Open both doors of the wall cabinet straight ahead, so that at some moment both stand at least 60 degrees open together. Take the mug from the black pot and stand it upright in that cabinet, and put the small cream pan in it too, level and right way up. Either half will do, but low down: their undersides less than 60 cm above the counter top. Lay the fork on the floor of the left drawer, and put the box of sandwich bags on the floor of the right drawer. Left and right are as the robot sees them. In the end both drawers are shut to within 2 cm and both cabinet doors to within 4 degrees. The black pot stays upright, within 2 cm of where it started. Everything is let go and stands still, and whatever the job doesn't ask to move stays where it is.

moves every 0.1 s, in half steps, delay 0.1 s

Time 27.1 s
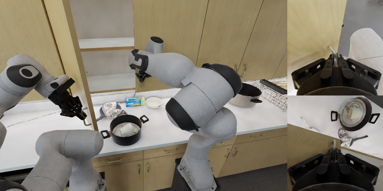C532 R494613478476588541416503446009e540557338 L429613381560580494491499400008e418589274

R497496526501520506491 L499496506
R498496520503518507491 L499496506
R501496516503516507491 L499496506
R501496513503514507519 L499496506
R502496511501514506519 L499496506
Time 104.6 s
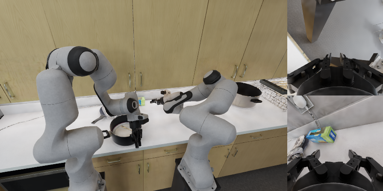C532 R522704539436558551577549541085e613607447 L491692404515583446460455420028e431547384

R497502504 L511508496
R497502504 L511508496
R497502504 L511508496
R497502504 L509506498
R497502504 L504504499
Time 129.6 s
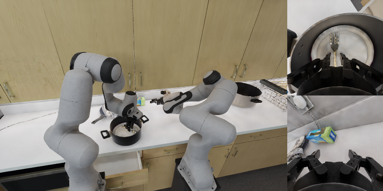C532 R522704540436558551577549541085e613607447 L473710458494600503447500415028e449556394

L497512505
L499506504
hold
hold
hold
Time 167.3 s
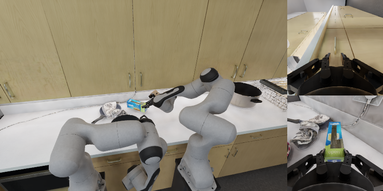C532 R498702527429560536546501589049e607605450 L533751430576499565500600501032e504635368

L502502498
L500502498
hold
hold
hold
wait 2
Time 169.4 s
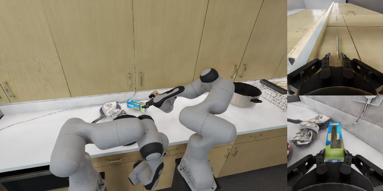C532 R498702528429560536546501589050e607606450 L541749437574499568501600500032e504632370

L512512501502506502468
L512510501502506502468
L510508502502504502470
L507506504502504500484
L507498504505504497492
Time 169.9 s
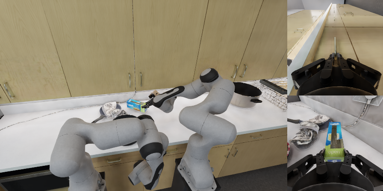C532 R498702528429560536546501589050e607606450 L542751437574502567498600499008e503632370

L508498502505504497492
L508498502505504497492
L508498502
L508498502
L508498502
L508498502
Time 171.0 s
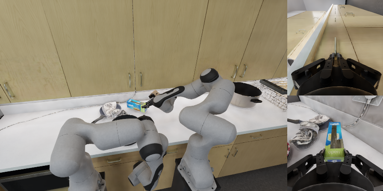C532 R498702528429560537546501589050e608606450 L542751435575499566500600501008e503634370

L534498370
L534496366
L534496366
L534496370497504505492
L533496374497502505492
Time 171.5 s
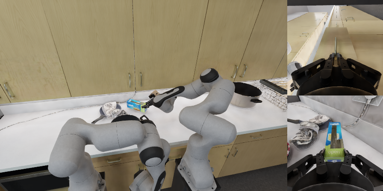C532 R498702528429560537546501589050e608606450 L545751420575497566502600503008e505634364

L531496380496502507492
L528496404496502507492
L527496412494502507492
L525496421494502507492
L523496431494502507492
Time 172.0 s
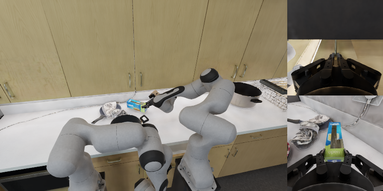C532 R498702528429560536546501589050e608606450 L548751406575496566503600503008e505634358

L522496435494502507492
L521496437494502507492
L521496437494502507492
L521496437494502507492
L521496441494502507492
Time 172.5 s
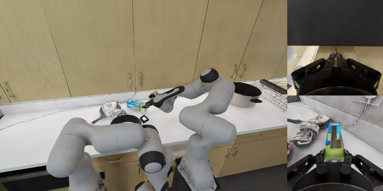C532 R498702527428560536546501589050e608606450 L548751401575496566503600503008e506634357

L521496441494502507492
L521496441494502507492
L520496443494500507492
L519496449494500507492
L518496453494500507492
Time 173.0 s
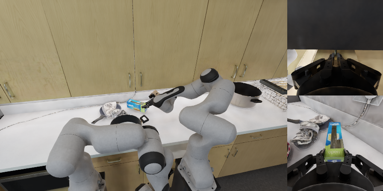C532 R498702527428560536546501589050e608606450 L549751398575496566503600503008e506634356

L517496459496502507492
L516496463496500507492
L516496463496500507492
L516496464496500507492
L516496464496500507492
L516496464496500507492
L516496464496500507492
L516496464494500507492
L516496464494500507492
L516496464494500507492
L516496464494500507492
R522500482500498502490 L516496464494500507492
R545498462499494504490 L516496464494500507492
R566494447499490504490 L516496464494500507492
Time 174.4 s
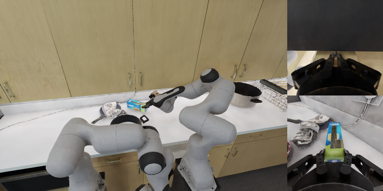C532 R499702527428560536545501589050e610606449 L549751397575496566503600503008e506633355

R579490435499490504490 L516496464494500507492
R582488431499490506490 L516496464494500507492
R556490446499492506490 L516496464494500507492
R550488447499492506490 L516496464494500507492
R548486449499492504490 L516496464494500507492
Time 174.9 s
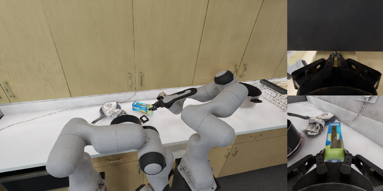C532 R514701517426559531540502592050e625605437 L549751397575496566503600503008e506633355

R555484444499490504490 L516496464494500507492
R546488455500492502490 L516496464494500507492
R555486452500492502490 L516496464494500507492
R559484451500490502490 L516496464494500507492
R565482446498488500490 L516496464494500507492
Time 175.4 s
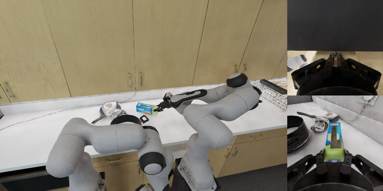C532 R525697509424559527535501594050e636605425 L549751397575496566503600503008e506633355

R552484456498492502490 L516496464494500507492
R557488453498492500490 L516496464494500507492
R560494449498492500490 L516496464494500507492
R567498443496490497490 L516496464494500507492
R555502452496492497490 L516496464494500507492
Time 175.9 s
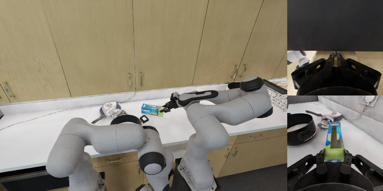C532 R537694501423559523529501596050e645604409 L549751397575496566503600503008e506633355

R558502449496492497490 L516496464494500507492
R557504443495490497490 L516496464494500507492
R561506433495488497490 L516496464494500507492
R549506443495490497490 L516496464494500507492
R548508437495490497490 L516496464494500507492
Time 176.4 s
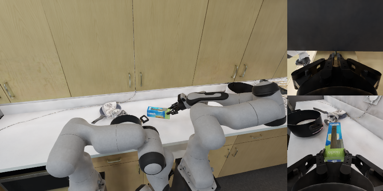C532 R549693492422560518522500597050e649603394 L549751397575496566503600503008e506633355

R546510428493488496490 L516496464494500507492
R548512418493486496490 L516496464494500507492
R542512407493486496490 L516496464494500507492
R536512397490486498490 L516496464494500507492
R527514393490486498490 L516496464494500507492
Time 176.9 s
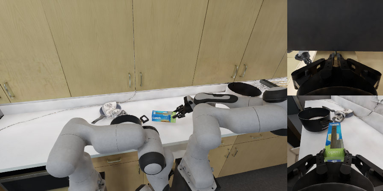C532 R558692480421560511514501599050e651602379 L549751397575496566503600503008e506633355

R519516390489484496490 L516496464494500507492
R516520387489484494490 L516496464494500507492
R514524384487482493490e482462441 L516496464494500507492
R514524405488486491490e482462459 L516496464494500507492
R516528403486488491490 L516496464494500507492
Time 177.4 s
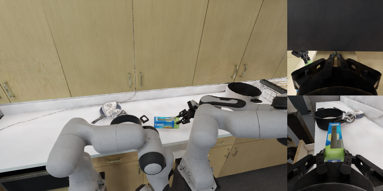C532 R561692463419558502504502600050e649601364 L549751397575496566503600503008e506633355

R519532400486488491490 L516496464494500507492
R520536388486484491490 L516496464494500507492
R518536404486488491490 L516496464494500507492
R520536406486490491490 L516496464494500507492
R521536412486492491490 L516496464494500507492
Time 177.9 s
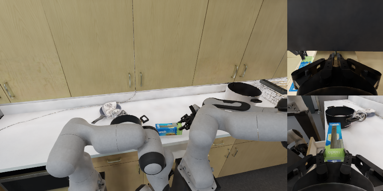C532 R563694449420559494495505600050e646598355 L549751397575496566503600503008e506633355

R520534416488490491490 L516496464494500507492
R520532423487492493490e482474478 L516496464494500507492
R518530432487494493490e484480478 L516496464494500507492
R514526442487496493490 L516496464494500507492
R511524449489496496490 L516496464494500507492
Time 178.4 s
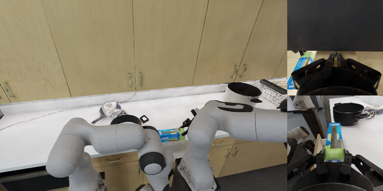C532 R566697439421561488490507599050e643595350 L549751397575496566503600503008e506633355

R508522453489496496490 L516496464494500507492
R508522455489496496490e492492488 L516496464494500507492
R510524453489498496490e491494484 L516496464494500507492
R509522455489498496490 L516496464494500507492
R506518462490500498490 L516496464494500507492
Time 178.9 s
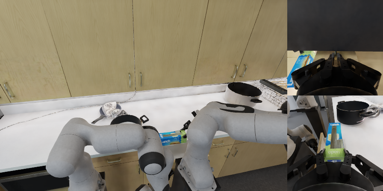C532 R567698435422561485487508599050e642596347 L549751397575496566503600503008e506633355

R502516470490500498490 L516496464494500507492
R499514473492500498490 L516496464494500507492
R499516475492500498490e498498498 L516496464494500507492
R499514475490500498490 L516496464494500507492
R499514477490502498490 L516496464494500507492
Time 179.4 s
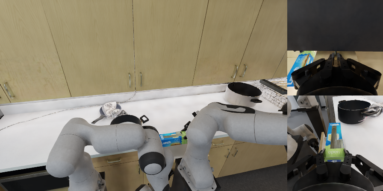C532 R568699433423562485487508599050e642596345 L549751397575496566503600503008e506633355

R500512482492502498490 L516496464494500507492
R501508488492502498490 L516496464494500507492
R502504492495502497490 L516496464494500507492
R501502496 L516496464494500507492
L516496464494500507492
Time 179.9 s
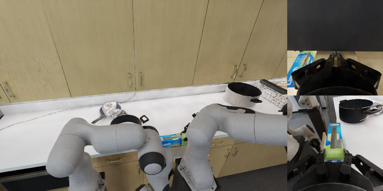C532 R568700431422561483487511599050e641596345 L549751397575496566503600503008e506633355

L516496464494500507492
L516496464494500507492
L516496464494500507492
L516496464494500507492
L516496464494500507492
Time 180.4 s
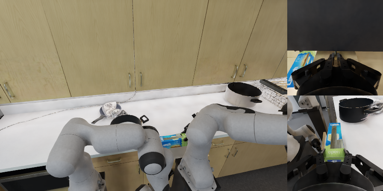C532 R568701430423561483488512598050e641596345 L549751397575496566503600503008e506633355

L516496464494500507492
R501498504 L516496464494500507492
R501498504 L516496464494500507492
L516496464494500507492
L516496464494500507492
L516496464494500507492
